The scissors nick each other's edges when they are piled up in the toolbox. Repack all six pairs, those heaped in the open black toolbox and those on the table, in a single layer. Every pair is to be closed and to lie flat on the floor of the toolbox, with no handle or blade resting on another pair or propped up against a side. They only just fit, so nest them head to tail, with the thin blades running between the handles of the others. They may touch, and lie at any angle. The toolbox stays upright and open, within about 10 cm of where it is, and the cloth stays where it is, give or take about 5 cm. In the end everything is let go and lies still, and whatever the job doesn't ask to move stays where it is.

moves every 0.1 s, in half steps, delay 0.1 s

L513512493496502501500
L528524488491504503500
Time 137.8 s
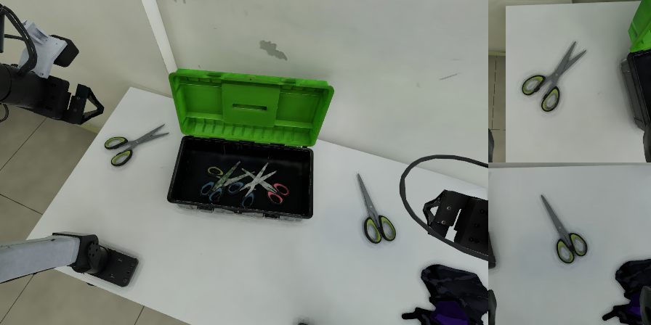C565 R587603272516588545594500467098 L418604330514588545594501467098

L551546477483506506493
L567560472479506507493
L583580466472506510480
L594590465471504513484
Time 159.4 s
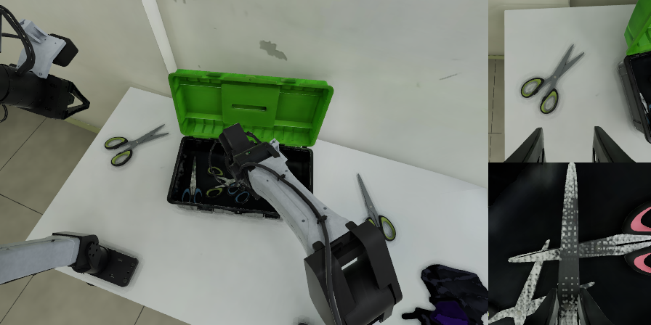C565 R507669313506597525569514429015 L419603330516587547594501466033

R504510499
R502510499
R502510499
R501510497
R501510497
R501508497
R501508497
R501508497
R501508497
R501508497
R501508497
R501506497
R501506497
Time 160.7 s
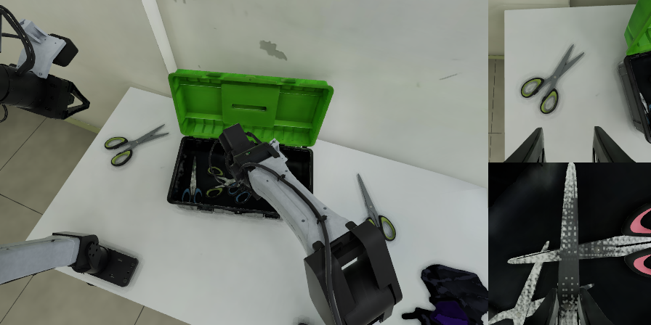C565 R507669313507597525569514429015 L419603330516587547594501466033

R499506498
R500504500
hold
hold
hold
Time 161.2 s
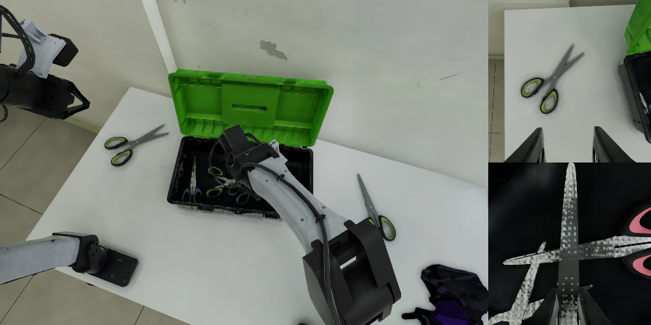C565 R507670312507597525569513429015 L419603330516587547594501466033

hold
R499478503502500499490
R497456503503498497490
R498420507511490494490
R500388513516484490490
R500378511520466491490
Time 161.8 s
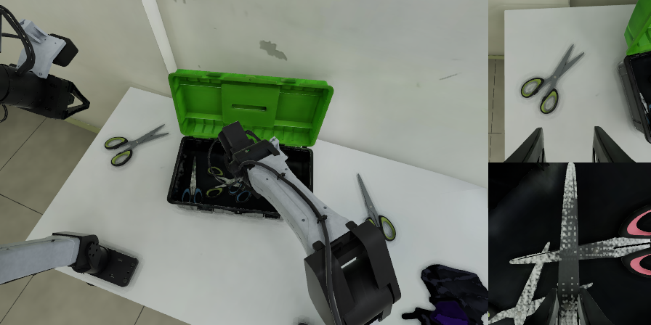C565 R508666314509596526571512431015 L419603330516587547594501466033

R497366510523450494490
R493386505520426502490
R489410504515406505490
R481448500506390511490
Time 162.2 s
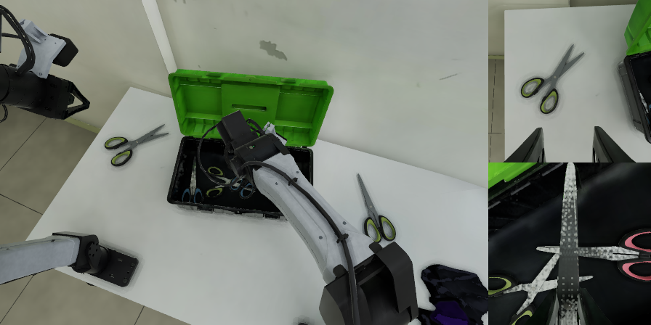C565 R507652315502594535588515456015 L419603330516587547594501466033

R477478500500382511490
R467492497494376513490
R456496495492372513490
R451504494489372510490
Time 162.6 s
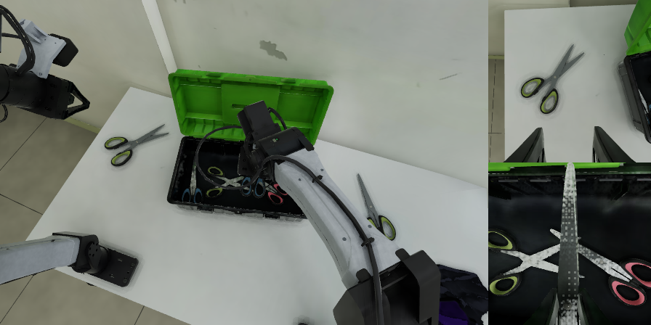C565 R506651316483595526598516507015 L419603330516587547594501466033

R454512489486372507490
R456518473482372504490
R460520459482372502490
R467526442482372502490
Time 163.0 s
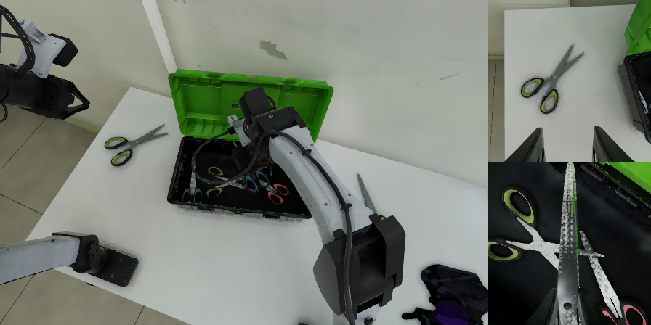C565 R501656318475596507578516560015 L419603330516587547594501466033

R473530429479374501490
R477538411477376502490
R475544399475380502490
R480544403478398504490
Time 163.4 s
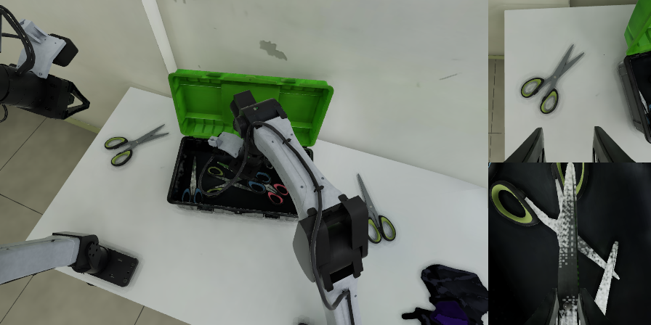C565 R498664311481597486532520593015 L419603330516587547594501466033

R487542415480416505490
R496536436484442503490
R500532453486462503490
R500522470490480501490
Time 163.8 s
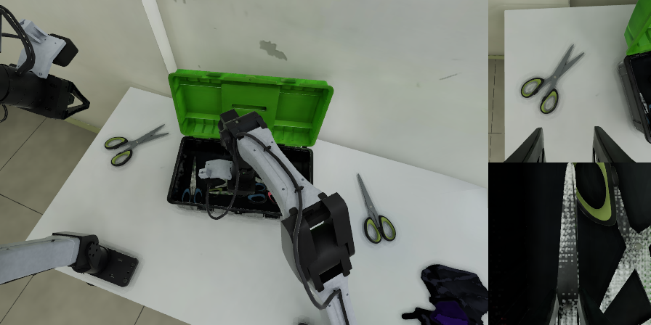C565 R496671302488596475499525597015 L419603330516587547594501466033

R496514478492488503490
R494506483492494503490
R494500483492498503490
R494498483492498503490
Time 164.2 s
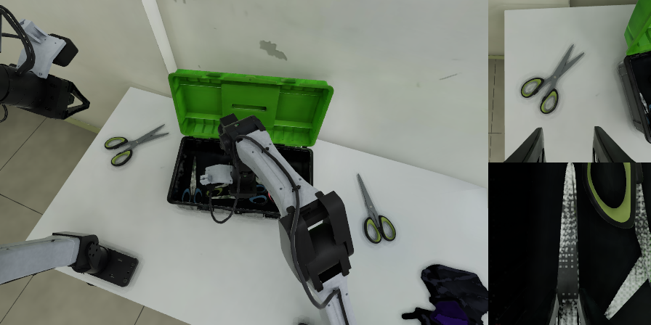C565 R497672302489596474495525597015 L419603330516587547594501466033

R494498483492500503490
R493498481491500503490
R493498481491500503490
R493498481491500503490
R493498481491500503490
R495498480492500503490
R497498484492500501490
R498498488
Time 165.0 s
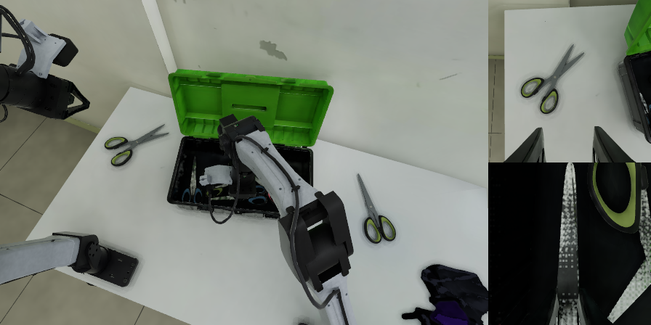C565 R496672300488595472494527596015 L419603330516587547594501466033

R499496496
R499496503
R498496507
R498496507
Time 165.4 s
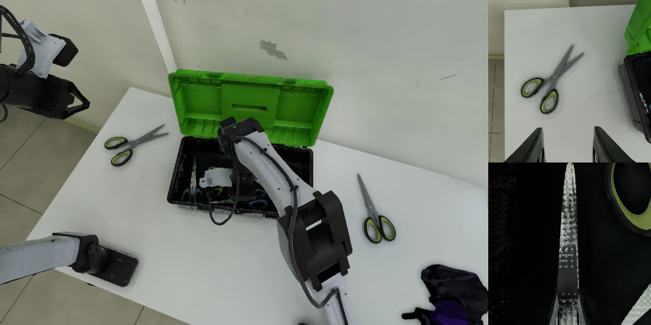C565 R496672299488595470494530595015 L419603330516587547594501466033

R498496507
hold
hold
hold
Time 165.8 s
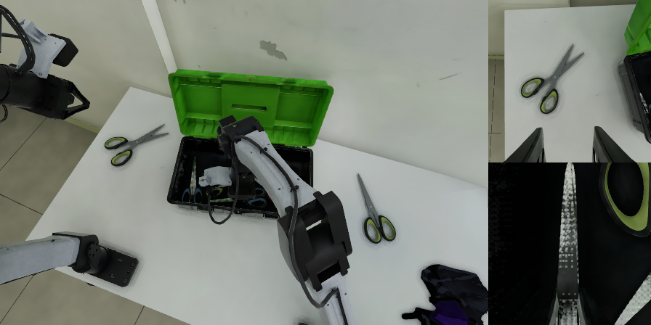C565 R496672300488595471494529596015 L419603330516587547594501466033

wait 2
R500506494
R500512487
R499522485
R498526488
R494518500503500503490
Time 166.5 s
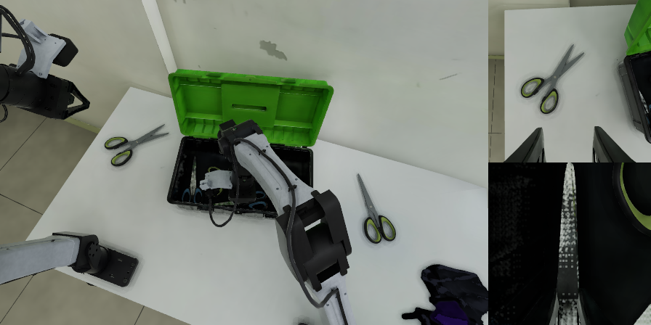C565 R497676297489594468494532595015 L419603330516587547594501466033

R494514506
R494510506
R497512503
R498510501
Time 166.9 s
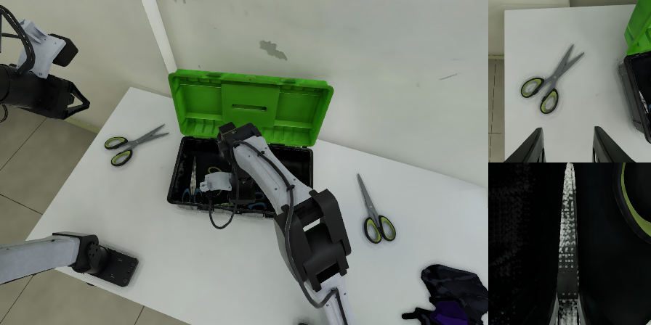C565 R496677298489594469494530595015 L419603330516587547594501466033

R500506500
hold
hold
hold
hold
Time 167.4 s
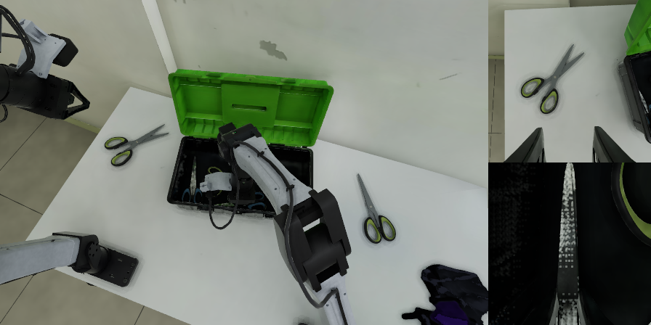C565 R496678298488594469494530595015 L419603330516587547594501466033

hold
hold
R500500500502502499516
R500500500502502499516
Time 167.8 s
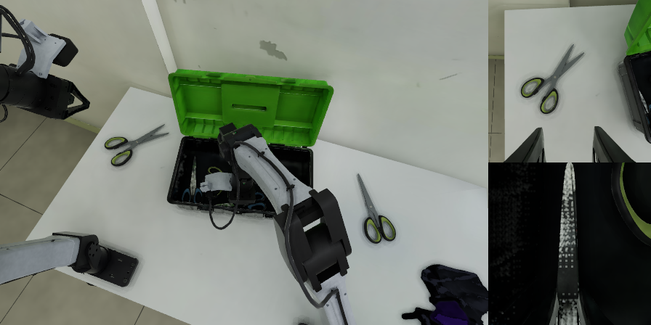C565 R496678298488594469494530595016 L419603330516587547594501466033

R501500502502500499514
R501504510
R500506513506500498500
R500506513506500498500
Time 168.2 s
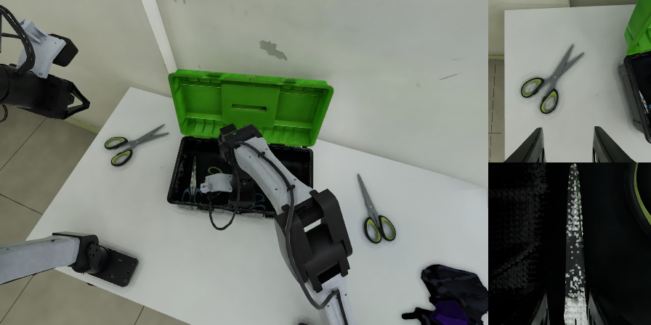C565 R496677296487594467494532594030 L419603330516587547594501466033

R498488513506500500500
R498472513508500499500
R502458516508504499500
R505446520509506501500
R520440531515524501500
R533440539522538503500
R557432554532562501500
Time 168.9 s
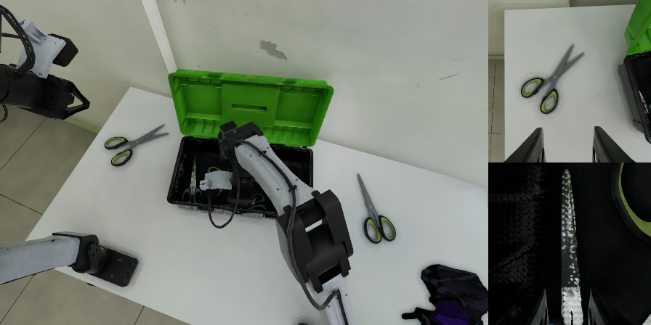C565 R497674298485594470500530595030 L419603330516587547594501466033

R569426569540576500500
R566428578546580498500
R559434581547578494500
R547444572540566492500
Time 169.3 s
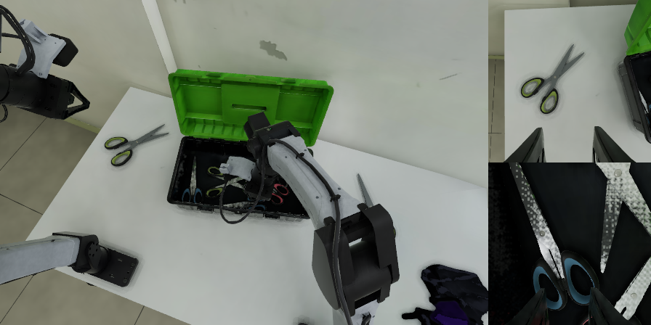C565 R509666304479597492535516592030 L419603330516587547594501466033

R540452564535556492500
R531462553527542493500
R527468541523532494500
R521470535520522495500
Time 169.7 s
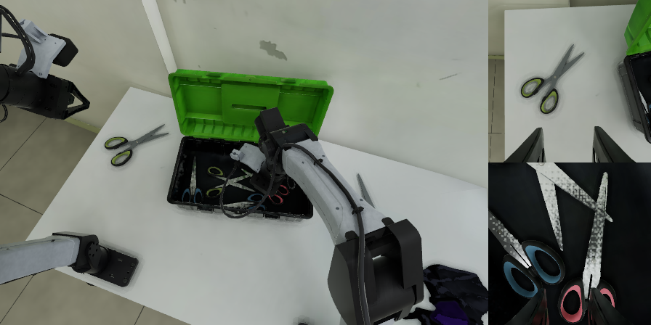C565 R513664309482598504554506584030 L419603330516587547594501466033

R516474528518514496500
R511472524516510497500
R505470521516506498500
R505468521515506499500
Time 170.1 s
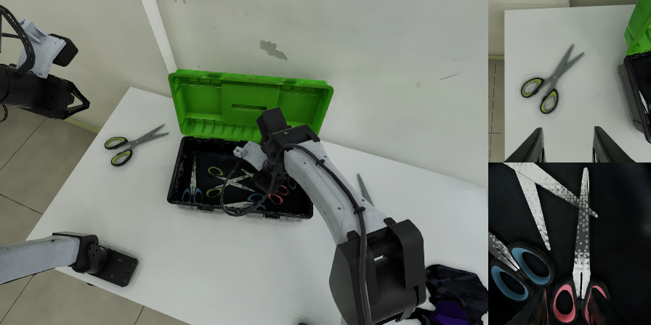C565 R514664310483598506558505581030 L419603330516587547594501466033

R505468521515504499500
R505466521515504499500
R505466521515504499500
R505470520513504500500
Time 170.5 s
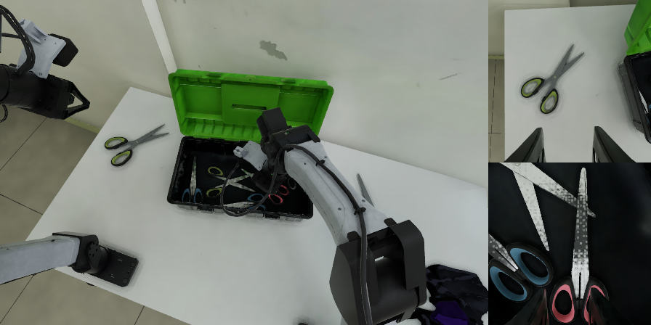C565 R515663311484598508558503581030 L419603330516587547594501466033

R503478516510504499500
R502488512506502500500
R501496508
R499496504
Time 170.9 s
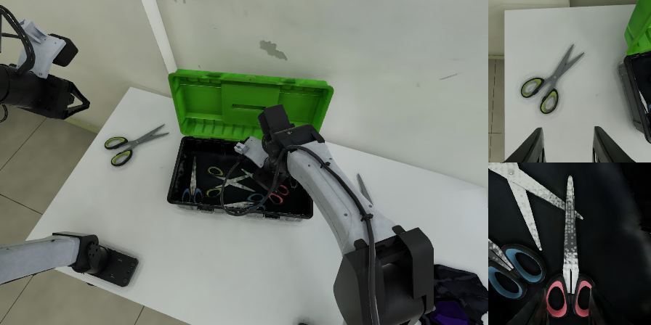C565 R515661312484598512559500580030 L419603330516587547594501466033

R499496503
R499498503
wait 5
R500518500
R500534500497500499500
R499558498
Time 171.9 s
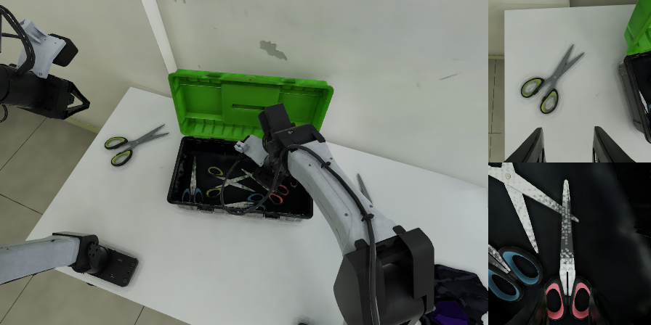C565 R515660314484598515560498580030 L419603330516587547594501466033

R502582493
R504594488493502498500
R503596490493502498500
R504590492492502496500
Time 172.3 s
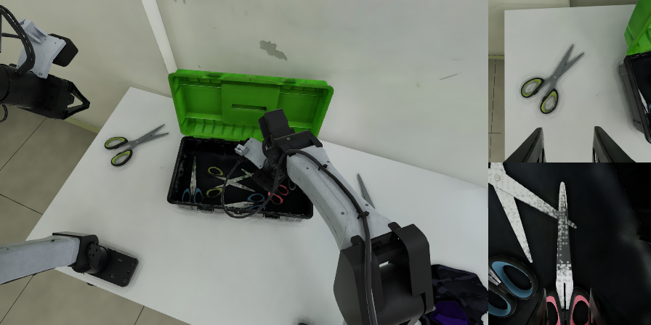C565 R515667314483597516560497580030 L419603330516587547594501466033

R502584493492502496500
R503572490490502497500
R504566486490500497500
R505560483490500497500
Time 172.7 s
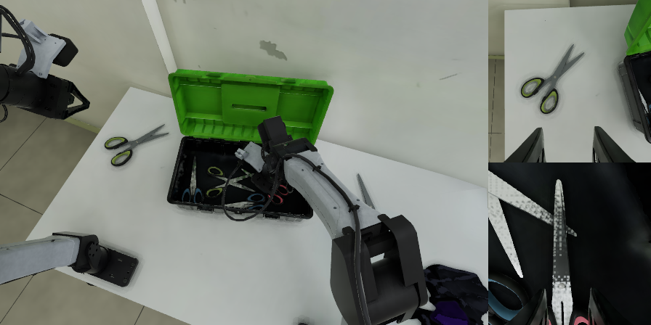C565 R514672315483597518560496580030 L419603330516587547594501466033

R506558481488500496500
R506552481488500496500
R506548481488500496500
R506544481488500496500
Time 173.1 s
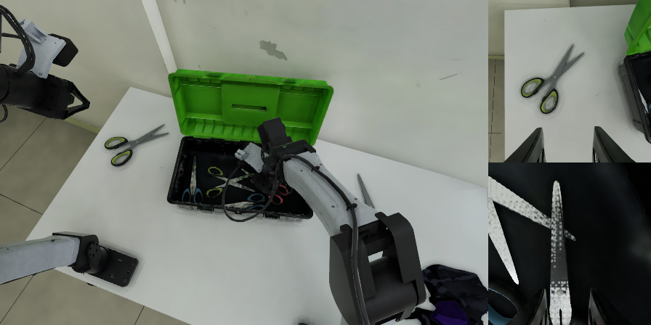C565 R514673315483597518560496580030 L419603330516587547594501466033

R506544481488500496500
R505546479488500496500
R505546479488500496500
R505546479488500496500
R505542479488500496500
R505528485492500496500
